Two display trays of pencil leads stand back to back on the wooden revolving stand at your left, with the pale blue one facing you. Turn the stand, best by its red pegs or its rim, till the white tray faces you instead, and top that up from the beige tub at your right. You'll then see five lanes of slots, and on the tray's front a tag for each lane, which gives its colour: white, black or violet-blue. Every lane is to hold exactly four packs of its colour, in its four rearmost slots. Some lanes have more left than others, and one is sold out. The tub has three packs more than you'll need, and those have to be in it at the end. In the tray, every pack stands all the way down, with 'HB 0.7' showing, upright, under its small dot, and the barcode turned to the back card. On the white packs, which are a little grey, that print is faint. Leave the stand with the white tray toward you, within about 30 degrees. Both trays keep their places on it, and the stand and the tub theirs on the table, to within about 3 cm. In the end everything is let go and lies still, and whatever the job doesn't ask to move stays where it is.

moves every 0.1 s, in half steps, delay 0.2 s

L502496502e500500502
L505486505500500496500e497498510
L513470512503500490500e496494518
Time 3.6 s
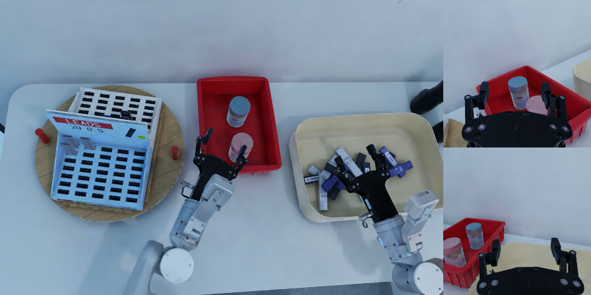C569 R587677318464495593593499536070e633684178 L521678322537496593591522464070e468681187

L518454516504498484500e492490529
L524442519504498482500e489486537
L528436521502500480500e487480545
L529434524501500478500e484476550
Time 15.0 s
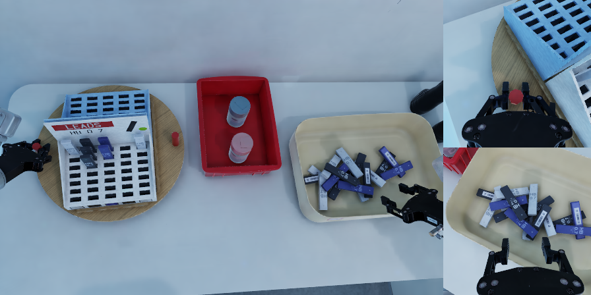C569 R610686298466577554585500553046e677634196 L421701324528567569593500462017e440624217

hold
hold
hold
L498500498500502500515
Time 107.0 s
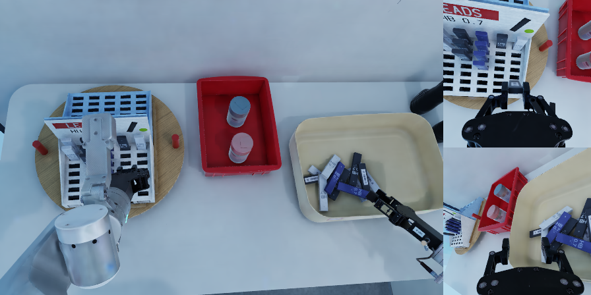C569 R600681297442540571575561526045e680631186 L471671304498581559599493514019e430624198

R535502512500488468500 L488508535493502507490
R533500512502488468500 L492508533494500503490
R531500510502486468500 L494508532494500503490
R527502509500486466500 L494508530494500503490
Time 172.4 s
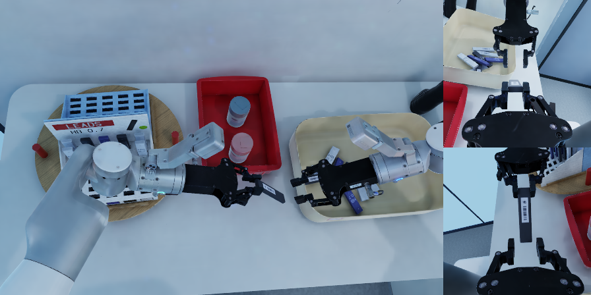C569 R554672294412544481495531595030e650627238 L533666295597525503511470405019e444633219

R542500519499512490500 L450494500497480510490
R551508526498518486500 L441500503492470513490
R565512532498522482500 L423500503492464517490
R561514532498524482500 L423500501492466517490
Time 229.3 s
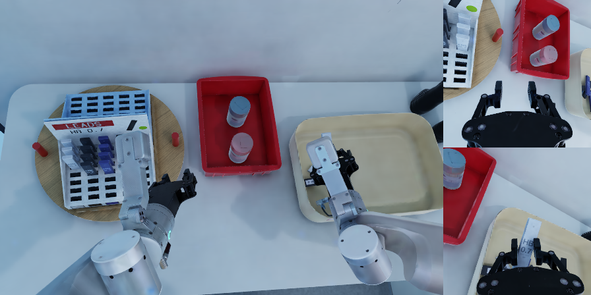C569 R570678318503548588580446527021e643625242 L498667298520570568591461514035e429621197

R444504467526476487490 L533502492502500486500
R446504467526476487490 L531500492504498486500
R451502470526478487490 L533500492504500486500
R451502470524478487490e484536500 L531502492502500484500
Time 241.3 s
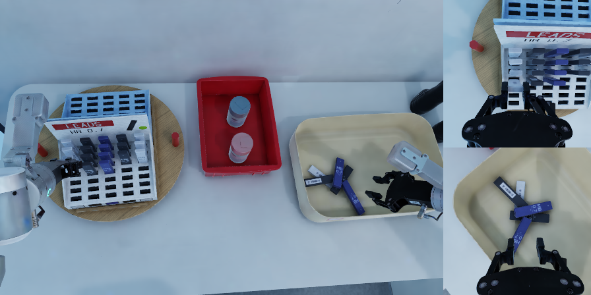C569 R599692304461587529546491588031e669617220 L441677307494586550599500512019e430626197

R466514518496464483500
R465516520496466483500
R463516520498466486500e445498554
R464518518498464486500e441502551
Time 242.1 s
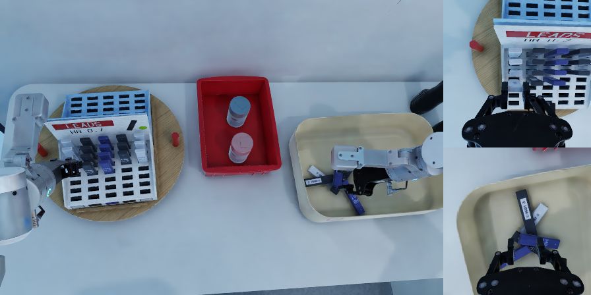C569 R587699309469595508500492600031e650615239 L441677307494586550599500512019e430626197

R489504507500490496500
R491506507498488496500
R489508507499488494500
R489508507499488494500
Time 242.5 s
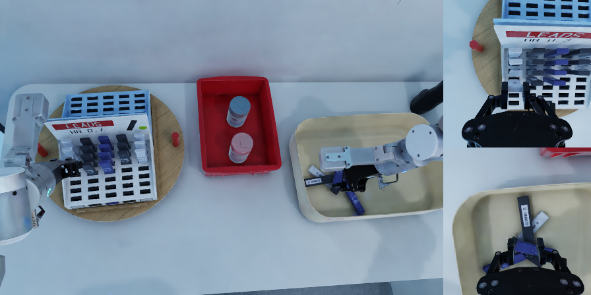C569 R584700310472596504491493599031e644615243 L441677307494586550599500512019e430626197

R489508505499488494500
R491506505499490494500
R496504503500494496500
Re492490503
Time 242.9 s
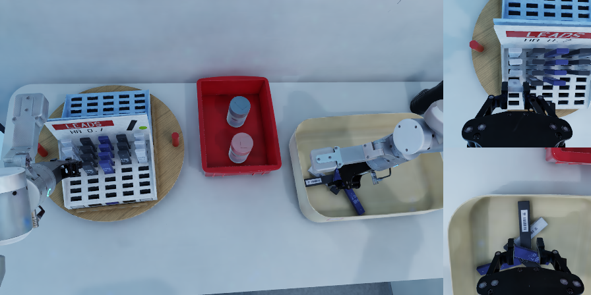C569 R582701311476597501482495598031e639615245 L441677307494586550599500512019e430626197

Re496490502
hold
hold
hold
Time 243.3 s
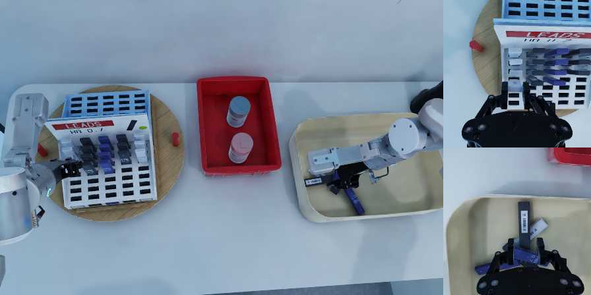C569 R582701312476597501482495598031e637614246 L441677307494586550599500512019e430626197

hold
R500506500496500500500
R502512502
R502516500494500499500
R502518498492500499500
R502518500492502497500
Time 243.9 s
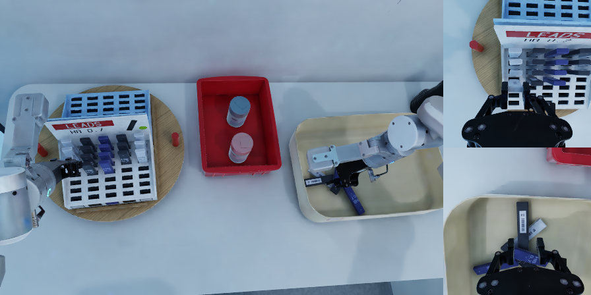C569 R582702312477597499481497598031e636615247 L441677307494586550599500512019e430626197

R502516500494502497500 Le498482502
R502516500494500499500e479498508 L500504502e498482502
R502518500494500499500e475498507 L495502505500496500490
R506514503 L498506504
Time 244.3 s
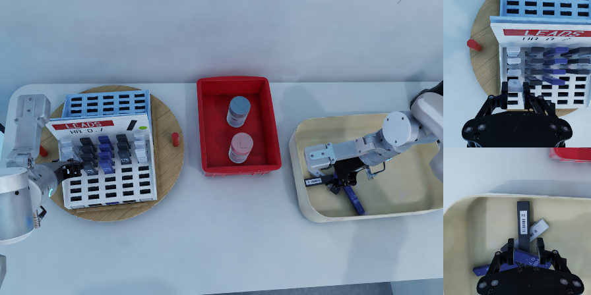C569 R582706312477597494482502598031e632616248 L441677307494586550599500512019e430625197

R502512502496500498500 L502512502
R502514500 L502514500
R502516498 L502514498
R502518498496502500500 L502514498
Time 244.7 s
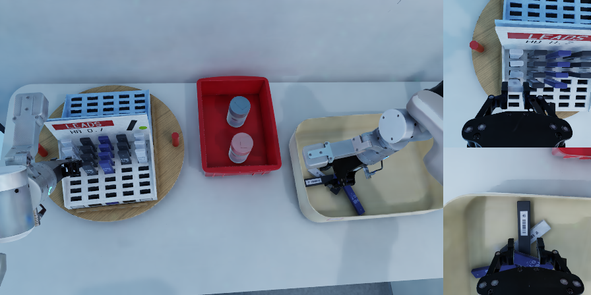C569 R583708313479597493481503598031e628617249 L441678307493586550599500513019e430624197

R502518498e483502504 L502516500e498486500
R500518496e488498503 L502516500e498486500
R504514500 L498510500
R502512502 L498512500
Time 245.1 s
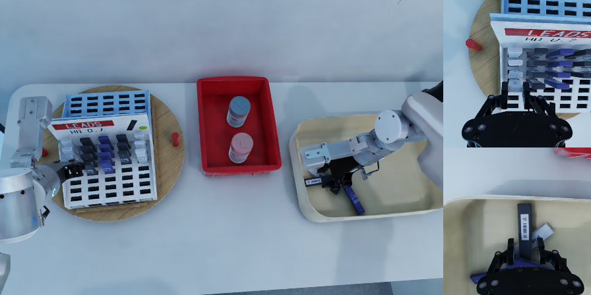C569 R583711312479597491482505598031e626618249 L441681307494587549599500513019e430624198

R500514500 L498514498
R500516496 L498518498
R500514496 L500518498
R502512496 L500516498
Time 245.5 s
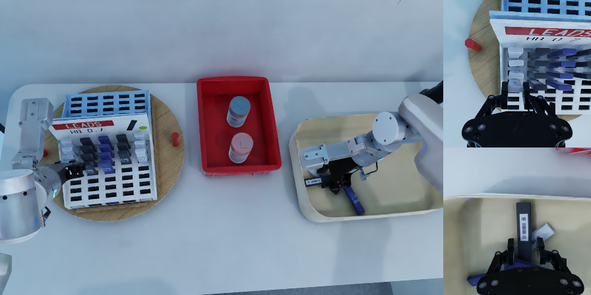C569 R583713313479597491482505598031e625618250 L441683308494586550599500513019e430624197

R502508498 L500514498
R500504500 L500514500
R500504498e492490501 L500518498e500490502
R500504496e494488501 L502518498e500488502
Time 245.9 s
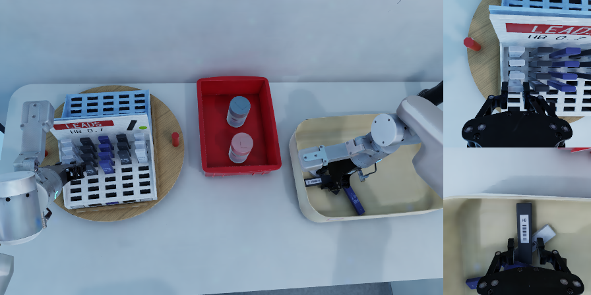C569 R583714313478597491482505598031e625619250 L441685308493586550599500513019e430624198

R500500500500500500500 L500500500
R500500500500500500500 L500500500500500500490
R504504498
R502504498
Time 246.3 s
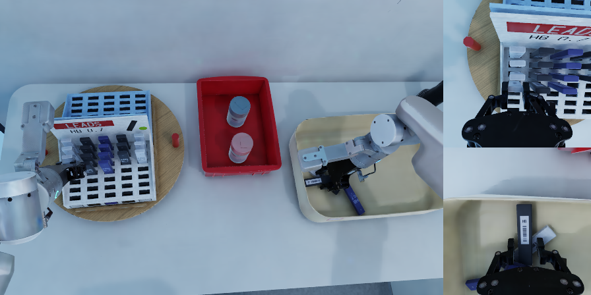C569 R583714313479597491482505598031e624618250 L441685308493586550599500513019e430623198

R500502498
R500502496
R502504496
R502506498 L500502500500500500514
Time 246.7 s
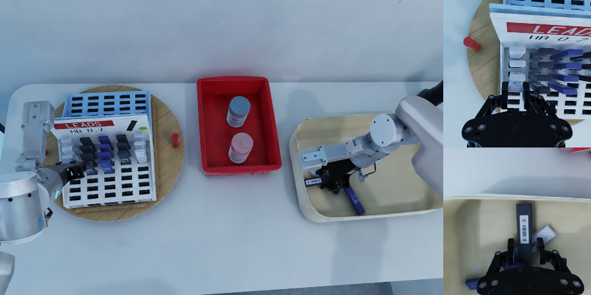C569 R583714313479597491482505598031e624618250 L441685308493586551599500514019e430623198

R500506500 L500502500500500500509
R498504500 L500502500500500500506
R498504498
R498504498500500500479
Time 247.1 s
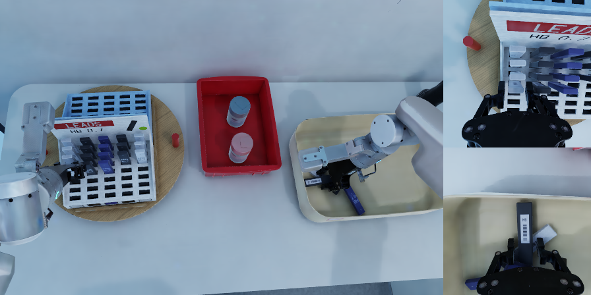C569 R583715313479597491482505598031e624618250 L441686308493586551599500513028e429623198

R498504498500500500479
R498502498498500500486
R498502498498500500491
R498502498500500500492
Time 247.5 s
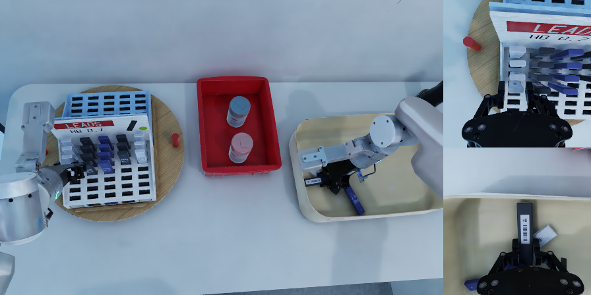C569 R583715313479597491482505598019e624618250 L441686308493586551599500513028e429623198

R500502498500500500492
hold
hold
hold
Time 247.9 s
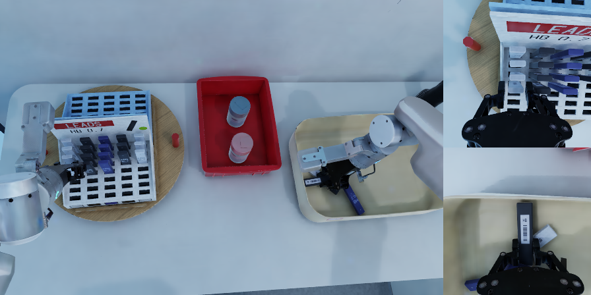C569 R583715313479597491482505598019e624618250 L441686308493586551599500513028e429622197

hold
R504472500 L503474488502502500500
R506444501 L505448478
R499412508502500504490 L513420463517510496500
R489400507501500510490 L522410452529520493500
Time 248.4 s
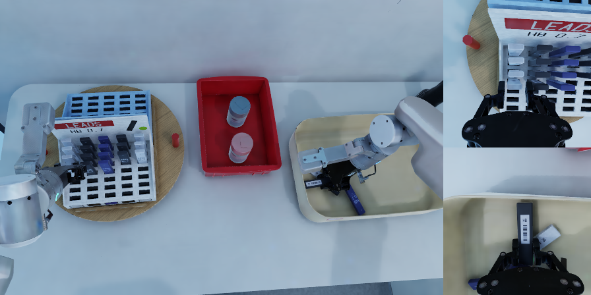C569 R584711311480597489482507598019e625616250 L441682306494586551599500513028e428621193

R481404506501500512490 L524438455523518493508
R479414504501500512490 L530468469515516494508
R478418501498500514490 L539482480511518493506
R486444502499502510490 L524490487506510497500
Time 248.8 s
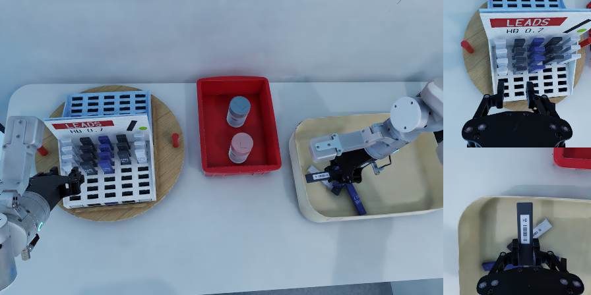C569 R580694311473596488481507598019e628608249 L448668299506576564600493499034e426618180

R476450501501500512490 L529496489506512497500
R461444491498500516490e498470496 L547498492509518493500
R459442493498500514490e497468496 L543502491507516493500
R461458493499498510490 L548502490507518493500
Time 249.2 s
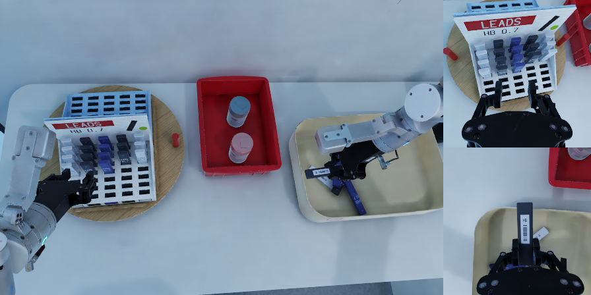C569 R574683309463592485480508598019e629604248 L457666297518571568598489486035e425617176

R445468485496498516490 L560500489509522491500
R438478482496498516490 L566502488509524491500
R440490483498500516490 L562502489509524491500
R440496483496500514490 L560502489509522491500
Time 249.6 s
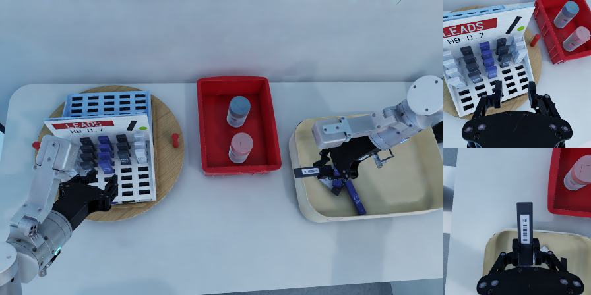C569 R565678306456588482479509597019e629602248 L467665296531565569595485471035e425616174

R446498481496498514490e488502503 L558502489509520493500
R445498485496498514490 L556502489509520493500
R452498484497498512490 L556502491509520493500
R451496486499500512490 L553502492507520493500
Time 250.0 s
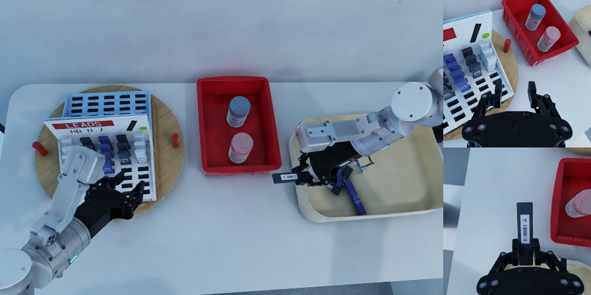C569 R553678302447582479477510597019e627604248 L480664294547556568587483454035e425617175

R451498486499500512490 L553502492507522491500
R453498486497500510490 L547502494509522491500
R455498487497498510490 L543504493509520491500
R457496487497498512490 L543502493509522491500
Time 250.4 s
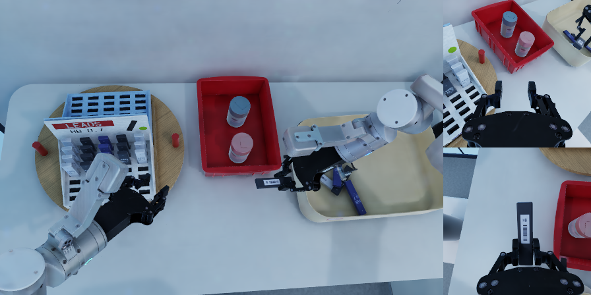C569 R545678299441578478476510597019e625606249 L489664293559549564579482441035e425618177

R459496489496500514490 L541504493509524491500
R463496491496500514490 L537504494509524491500
R465496492498500514490 L535504496509524491500
R467496492498500516490 L532502498511524489500
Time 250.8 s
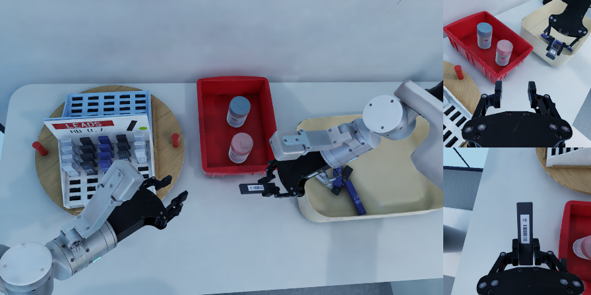C569 R537678296435572475474511596019e624609250 L498663291572540556566482427035e426620181

R469496490496498516490 L531502496511524489500
R473498493494500515490 L529506495509524491500
R472498495496500516490 L527504497509524491500
R484498498499500508490 L516504500507514495500
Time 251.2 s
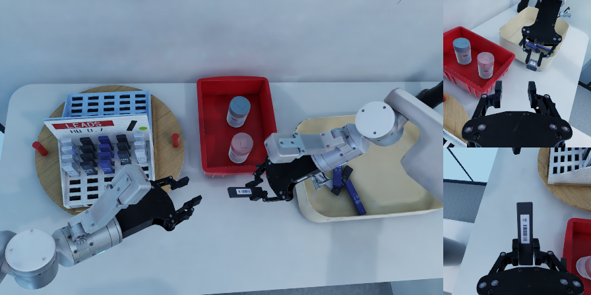C569 R530678294427563472472511596019e623613250 L505663290585529543549485414035e427623187

R486496498497500508490 L514504502505510495500
R484494500497500510490 L516502498507514495500
R486496498499500508490 L514504500504512497500
R486496498499500508490 L512502499504510497500
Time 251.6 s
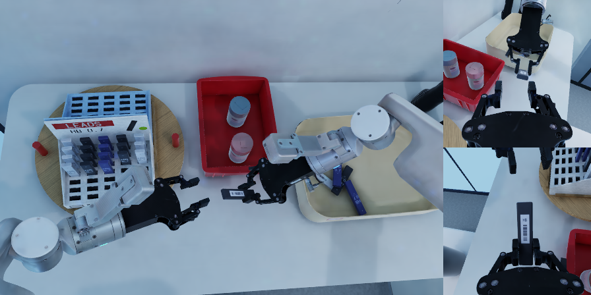C569 R528678293424558470471511595019e622615250 L508663290590524537540488409035e428625192

R484494498499500508490 L512502497505512495500
R488498499499500506490e494498501 L510504499502510496500
R488496501499500506490 L510504501502508496500
R492496503499500506490 L512500499505510495500
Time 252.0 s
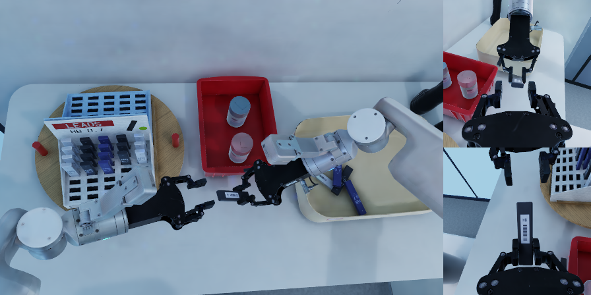C569 R525678292422554469471511595019e621617251 L510663290593520530533489406035e429627195

R494494503 L508502499502506496500
R496496502 L504502500
R498494502
R498494502
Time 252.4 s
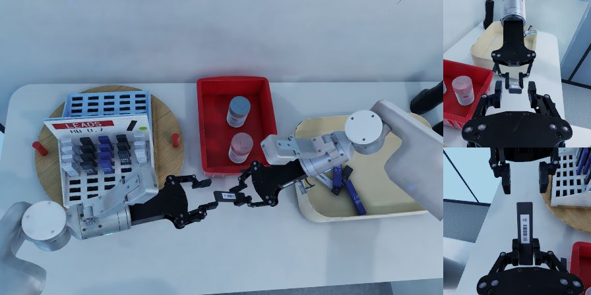C569 R524678292421552469470511595019e620618251 L511663289595518527529491405035e430628198

R498494504
R500494504
R500494504
R500496502
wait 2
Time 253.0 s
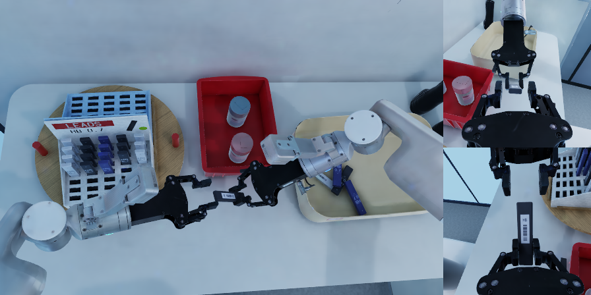C569 R524678292420552469470511595019e620618251 L512663289595518527529491405035e430628198

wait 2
L506510501502502504493
L510516501503504506493
L510514501503504506495
L505506505
L505506505502502504500
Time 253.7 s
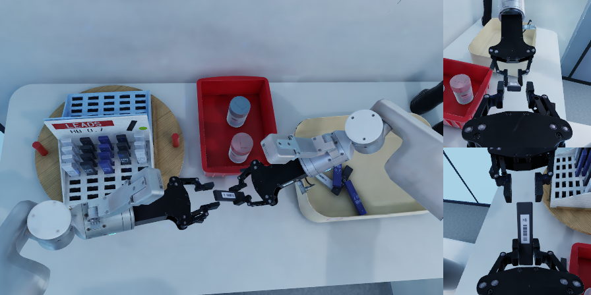C569 R524677292420552469470511595019e620618251 L513665289595521525527493404029e431629199

L506510503502504504500
L508510503503504504500
L508510503503504504500
L506506503
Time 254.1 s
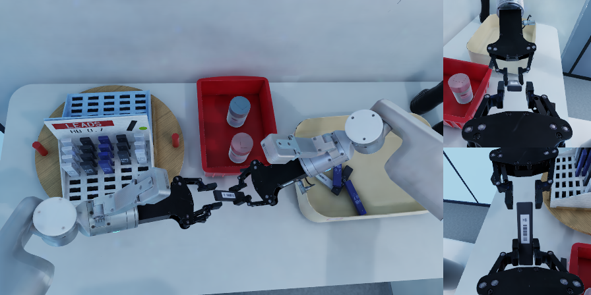C569 R524677292420552469470511595019e620618251 L514667289595523523525494403029e432629200

hold
hold
L498498502500500502480
L498498502500500502480
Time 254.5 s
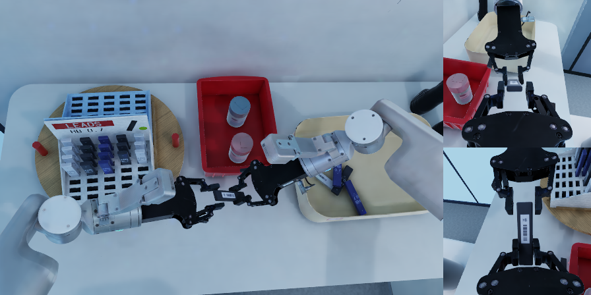C569 R524677292420552469470511595019e620618251 L515668290595523523524495403029e432629201

L500498502502500500487
L500500500500500500491
L500500500500500500491
L500500500500500500491
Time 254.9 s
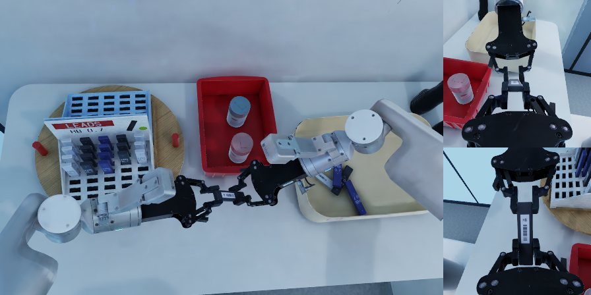C569 R524677292420552469470511595019e620618251 L515668290594524523524496403019e432629202

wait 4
R500502500500500500514
R500502500500500500513
R500500500500500500510
hold
